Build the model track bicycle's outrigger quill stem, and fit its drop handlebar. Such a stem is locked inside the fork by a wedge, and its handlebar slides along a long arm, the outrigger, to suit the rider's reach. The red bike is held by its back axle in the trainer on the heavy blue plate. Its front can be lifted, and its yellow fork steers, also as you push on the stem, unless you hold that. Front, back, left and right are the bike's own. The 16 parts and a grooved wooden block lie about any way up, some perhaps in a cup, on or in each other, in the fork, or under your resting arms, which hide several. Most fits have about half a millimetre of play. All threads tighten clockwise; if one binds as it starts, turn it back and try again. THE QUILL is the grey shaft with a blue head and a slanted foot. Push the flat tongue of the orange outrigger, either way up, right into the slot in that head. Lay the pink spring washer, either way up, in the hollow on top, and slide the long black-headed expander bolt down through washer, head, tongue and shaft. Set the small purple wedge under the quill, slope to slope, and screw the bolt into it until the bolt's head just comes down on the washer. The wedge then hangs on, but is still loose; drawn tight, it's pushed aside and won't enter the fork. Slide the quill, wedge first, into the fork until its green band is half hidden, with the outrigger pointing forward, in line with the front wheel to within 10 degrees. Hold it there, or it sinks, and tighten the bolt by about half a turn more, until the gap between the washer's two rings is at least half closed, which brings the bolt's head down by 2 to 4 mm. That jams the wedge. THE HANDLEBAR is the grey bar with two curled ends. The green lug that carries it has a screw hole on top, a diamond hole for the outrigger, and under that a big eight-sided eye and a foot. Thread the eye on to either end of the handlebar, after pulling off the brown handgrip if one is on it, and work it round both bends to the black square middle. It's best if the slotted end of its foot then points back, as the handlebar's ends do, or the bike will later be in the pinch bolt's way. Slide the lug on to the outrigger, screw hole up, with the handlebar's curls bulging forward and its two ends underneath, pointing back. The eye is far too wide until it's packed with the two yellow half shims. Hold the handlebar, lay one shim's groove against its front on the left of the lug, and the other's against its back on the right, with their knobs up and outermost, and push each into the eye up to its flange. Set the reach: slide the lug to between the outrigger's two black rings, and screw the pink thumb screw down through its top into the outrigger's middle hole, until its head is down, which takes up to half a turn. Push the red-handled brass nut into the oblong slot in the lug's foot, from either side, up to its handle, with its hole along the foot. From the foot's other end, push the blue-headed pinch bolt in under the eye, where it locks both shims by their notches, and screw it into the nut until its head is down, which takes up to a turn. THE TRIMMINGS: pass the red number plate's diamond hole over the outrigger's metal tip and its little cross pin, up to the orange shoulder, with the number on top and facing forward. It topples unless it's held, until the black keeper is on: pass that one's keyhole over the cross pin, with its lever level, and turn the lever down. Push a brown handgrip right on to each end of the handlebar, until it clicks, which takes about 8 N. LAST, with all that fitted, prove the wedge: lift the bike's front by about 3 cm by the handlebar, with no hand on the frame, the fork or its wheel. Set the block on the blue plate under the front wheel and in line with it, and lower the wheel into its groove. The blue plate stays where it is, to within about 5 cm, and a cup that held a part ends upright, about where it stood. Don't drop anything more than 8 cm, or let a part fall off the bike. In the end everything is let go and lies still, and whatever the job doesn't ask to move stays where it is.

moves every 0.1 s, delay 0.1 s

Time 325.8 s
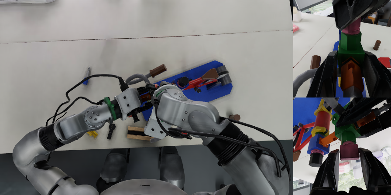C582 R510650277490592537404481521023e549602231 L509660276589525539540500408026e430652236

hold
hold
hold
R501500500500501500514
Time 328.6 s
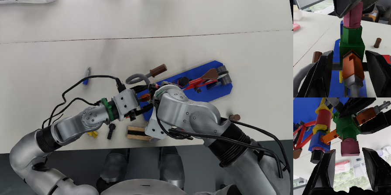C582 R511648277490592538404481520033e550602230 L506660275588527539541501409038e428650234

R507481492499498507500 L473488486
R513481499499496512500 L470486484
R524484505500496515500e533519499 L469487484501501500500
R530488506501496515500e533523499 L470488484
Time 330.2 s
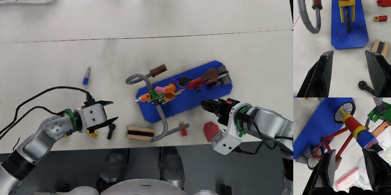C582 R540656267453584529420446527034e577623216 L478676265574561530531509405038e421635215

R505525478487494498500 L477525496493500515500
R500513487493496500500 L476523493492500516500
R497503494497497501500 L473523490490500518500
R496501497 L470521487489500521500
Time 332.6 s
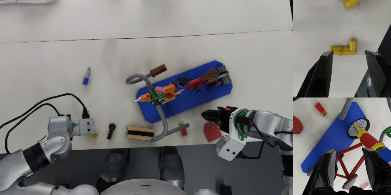C582 R542663261453587515418451529034e578624216 L436702251479598496513498401038e422641223

L492505492496499504500
L493504493497499503500
L494502495498499503500
L495501497
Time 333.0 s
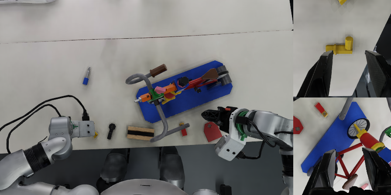C582 R542663261453587515418451529034e578624216 L435703249477597492512495401038e422641223

L495501497
L496501498
L496501498
L497501499
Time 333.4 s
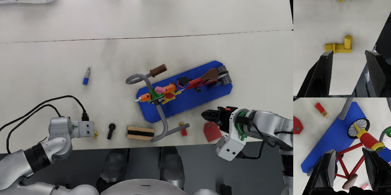C582 R542663261453587515418451529034e578624216 L434703248476597492513495401038e422641223

L498501499
hold
hold
hold
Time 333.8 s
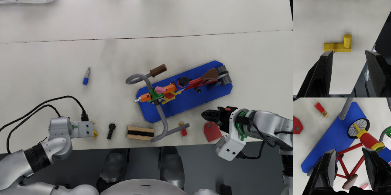C582 R542663261453587515418451529034e578624216 L434703248475596491513495401038e422642223

hold
L497508499501501499500
L495514499
L495515499
L497510502501501498500
L499509501
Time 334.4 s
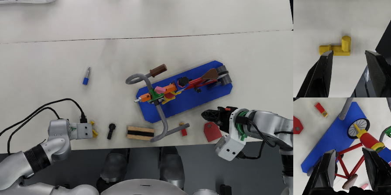C582 R542663261453587515418451529034e578624216 L431707247475596491513494401038e422643222

L500508501
L500508501
L500507500
L500508500
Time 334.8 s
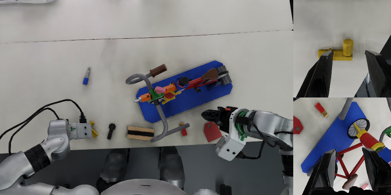C582 R542663261453587515418451529034e578624216 L431710247476597492513495401038e421644221

L500508499
L500506499
L500503499
hold
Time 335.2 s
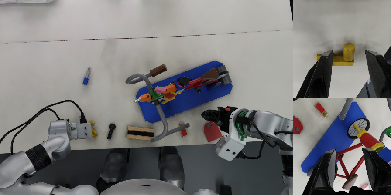C582 R542663261453587515418451529034e578624216 L430712247476597492513495401038e421645222

hold
L502501499
L502501499
hold
hold
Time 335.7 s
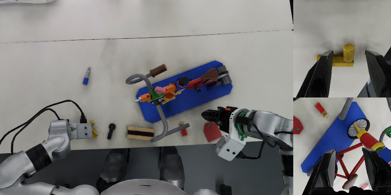C582 R542663261453587515418451529034e578624216 L430713247476597492513495401038e422645222

hold
L500500500500500500462
L500500500500500500462
L500500500500500500477
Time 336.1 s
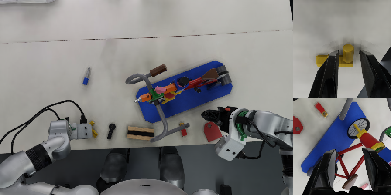C582 R542663261453587515418451529034e578624216 L430713247476597492513495401018e421645222

L500499500500500500489
L500500500500500500489
L500500500500500500489
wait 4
L500494500
L500489500
L503479504502500499490
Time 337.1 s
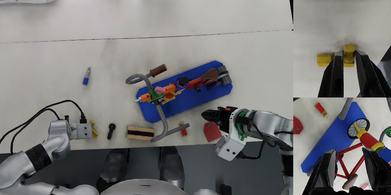C582 R542663261453587515418451529034e578624216 L430712247476597492513495401012e421644221

L505471508503500498490
L514467523508499492490
L523467536513499488490
L529466541515499485490
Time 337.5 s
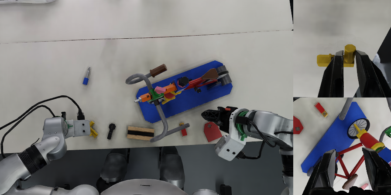C582 R542663261453587515418451529034e578624216 L433703251481598497513500401012e421640220

L529465541515499484490
L530465536514499482490
L531465533513500481490
L531466529512499480490
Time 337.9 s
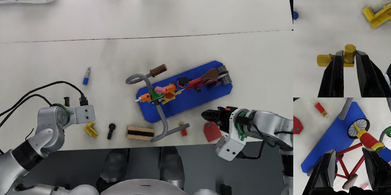C582 R542663261453587515418451529034e578624216 L443692264500599512516512402012e422638222

L530467527512499480490
L527470524510498479490
L526471523509497479490
L522474521509496478490
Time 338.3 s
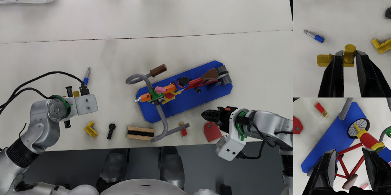C582 R542663261453587515418451529034e578624216 L453682272523595523521518404012e422638223

L519476519508495478490
L514477519508494478490
L512477521509494479490
L508478521510493479490
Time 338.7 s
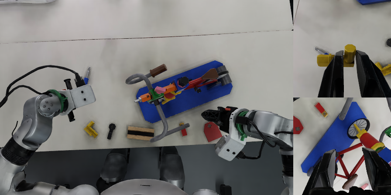C582 R542663261453587515418451529034e578624216 L459677277543585531532518407012e422639222

L506478522511492480490
L501479523513492481490
L499479524515491482490
L498481524517492483490
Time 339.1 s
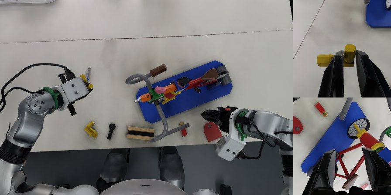C582 R542663261453587515418451529034e578624216 L460674283557570543545517413012e421642221

L500479524520493485490
L503481520522496487490
L507481516524498489490
L514482510524501490490
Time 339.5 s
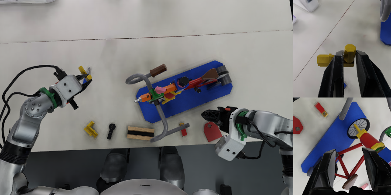C582 R542663261453587515418451529034e578624216 L460672289563550559556524421012e421646218

L518483505524503490490
L523483496523505489490
L526483490523506489490
L527481484522506488490
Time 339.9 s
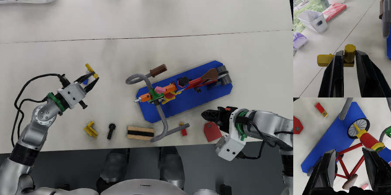C582 R542663261453587515418451529034e578624216 L467671289570524567558535427012e421655215

L527480481521507487490
L524478476519507486490
L522476474518506485490
L519475471517505484490
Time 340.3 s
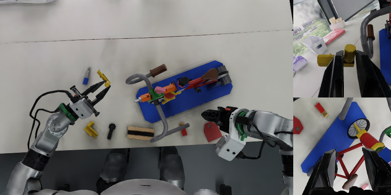C582 R542663261453587515418451529034e578624216 L475668283576502565559540430012e423662212

L517473470517505483490
L513473468517504482490
L510472467516503482490
L505471466516502482490
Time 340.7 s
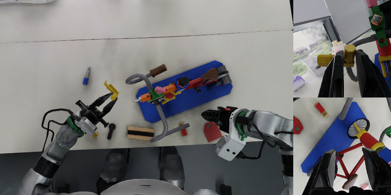C582 R542663261453587515418451529034e578624216 L480661273576475560565539434012e426669207

L503470466515502482490
L499470466515501482490
L496471465515500481490
L496480476510500488490
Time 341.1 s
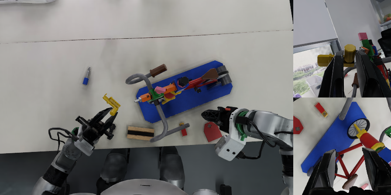C582 R542663261453587515418451529034e578624216 L481653262568450554572534440012e429675201

L498488487506500494490
L500494495
L500496497
L500496497
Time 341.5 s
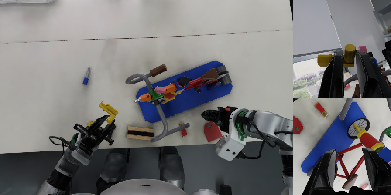C582 R542663261453587515418451529034e578624216 L480649258564442551575532442012e431677198

L500496497
L500497498
hold
hold
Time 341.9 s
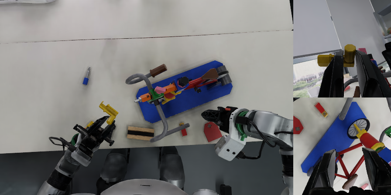C582 R542663261453587515418451529034e578624216 L480649258564441550575532442012e432677198

hold
R483487507507498502500
R467474514514496503500
R457465518519495505500
R457463518520496506500
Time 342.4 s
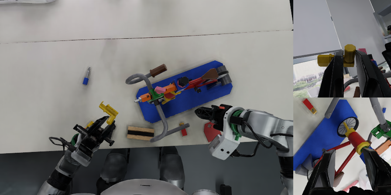C582 R535658264450584522419446521034e577623217 L480649258563441550575532442012e432677198

R459462517519497509500
R461461517518497511500
R463463516516497514500
R464465516515497516500
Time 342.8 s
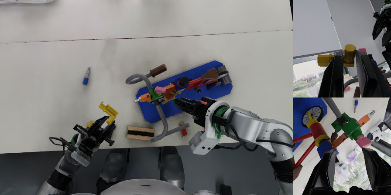C582 R520645269439571536425434504034e574619219 L480649258563441550575532442012e432677198

R465484506512493513500
R465502496510488509500
R477508494506491504500
R481512489507489499500e500505508
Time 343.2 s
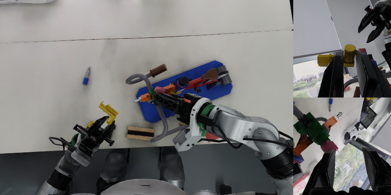C582 R508641271426556538436424489034e572617222 L480649258563441550575532442012e432677198

R483516485508486496500e499505508
R480516483511482495500
R480510485514481495500
R482507490513482495500
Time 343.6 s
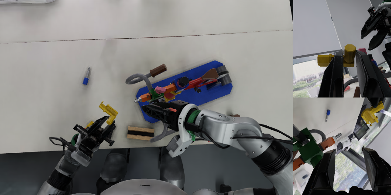C582 R501646266422556529437428471034e571618225 L480649258563441550575532442012e432677198

R483504494513482496500
R482499499513482498500
R482496504514483499500
R479493507514483500500
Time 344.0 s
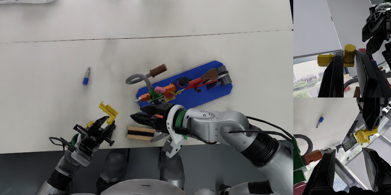C582 R494648262419556517444435448034e567617231 L480649258563441550575532442012e432677198

R480491509512485501500
R486492510509490502500
R489493509506493502500
R489494508505494503500
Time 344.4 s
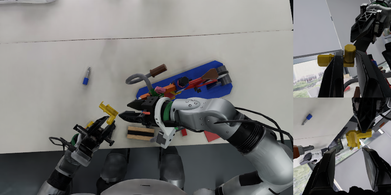C582 R487647264416554508455441432034e561615237 L480649258563441550575532442012e432677198

R489494508504495502500
R492494508503496502500
R493494507503496502500e493504508
R493495506503497502500
